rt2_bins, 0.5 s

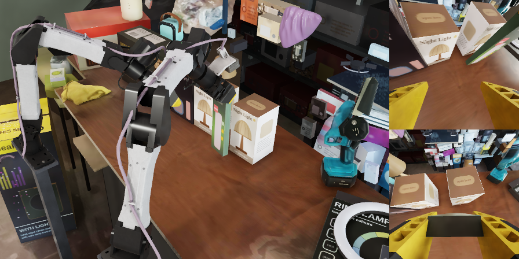R 481 -106 255, 68 -8 -72, -11 -99 1, 60. L 417 60 179, 59 -46 -66, -39 -88 27, 91. Camera -256 -856 884, 52 62 -59, 77 -64 0

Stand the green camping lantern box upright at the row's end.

0 131 142 124 128 125 140 205 128 128 128 128 128 128 7
